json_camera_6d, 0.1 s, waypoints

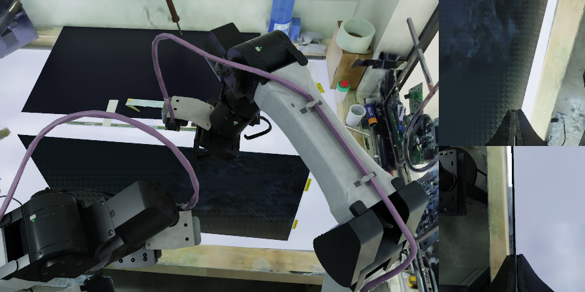R -36 16 621, -49 56 67, 10 -73 67, 2. L -110 131 594, 21 7 98, 11 99 -10, 0. Camera 804, 0 -55 -84
{"right": {"position": [-0.036, 0.016, 0.621], "rotation": [-0.867, -0.393, -0.305, 0.095, -0.733, 0.674], "gripper": 0.002}, "left": {"position": [-0.110, 0.131, 0.594], "rotation": [0.972, -0.125, -0.199, 0.107, 0.989, -0.098], "gripper": 0.000}}

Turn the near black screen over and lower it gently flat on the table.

{"right": {"position": [-0.033, 0.037, 0.617], "rotation": [-0.882, -0.389, -0.264, 0.067, -0.660, 0.748], "gripper": 0.001}, "left": {"position": [-0.090, 0.136, 0.607], "rotation": [0.964, -0.142, -0.226, 0.127, 0.989, -0.082], "gripper": 0.000}}
